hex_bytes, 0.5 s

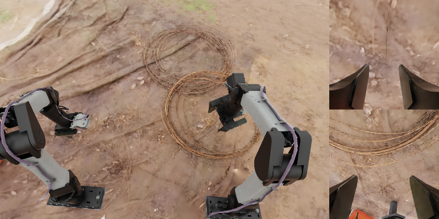R 247 720 423, -1 98 21, 39 19 -90, 87. L -403 800 398, 33 94 -4, -9 -1 -100, 49. Camera 1157, 2 84 55, 100 -3 0

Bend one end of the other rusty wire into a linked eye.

done
